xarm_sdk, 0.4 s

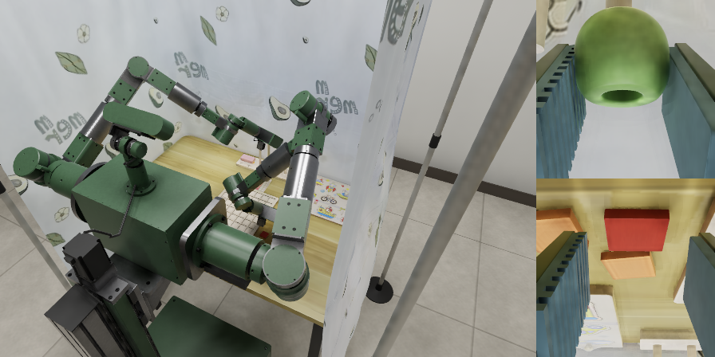R 399 -140 37, 65 -3 -76, 4 100 -1, 32. L 640 -31 168, 69 -19 -70, 26 96 0, 26. Camera -395 -529 997, 66 34 -67, 46 -89 0
right.set_servo_cartesian([399.4, -140.5, 37.2, -179.6, 40.5, 178.2])
right.set_gripper_position(321)
left.set_servo_cartesian([639.8, -31.4, 167.7, -179.9, 45.4, 164.8])
left.set_gripper_position(259)

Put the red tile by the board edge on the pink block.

right.set_gripper_position(315)
left.set_servo_cartesian([648.3, -35.0, 163.8, -179.6, 45.3, 165.0])
left.set_gripper_position(141)
